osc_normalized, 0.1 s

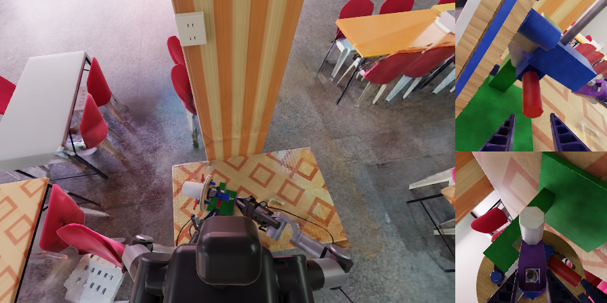R 351 -66 154, 59 58 -56, -76 15 -64, 26. L 306 58 114, 90 -41 -15, -22 -72 66, 35. Camera 37 -32 1314, 48 2 -88, 0 -100 -2

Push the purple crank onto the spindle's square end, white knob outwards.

[0.002, 0.000, 0.002, 0.000, 0.000, 0.000, 1.00, 0.000, 0.000, 0.000, 0.000, 0.000, 0.000, 0.30]
